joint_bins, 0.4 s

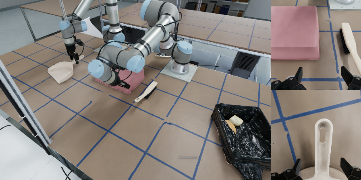R joints 68 -87 130 -134 -90 -189, 432 -405 65, 0 0 -100, 24 97 0, 87. L joints -96 -129 -67 -112 87 -186, 538 166 126, -63 -1 -78, -1 100 0, 87. Camera 1158 643 763, -64 -40 -65, -53 85 0

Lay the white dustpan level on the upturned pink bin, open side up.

128 127 128 128 128 128 139 128 128 128 128 128 128 255
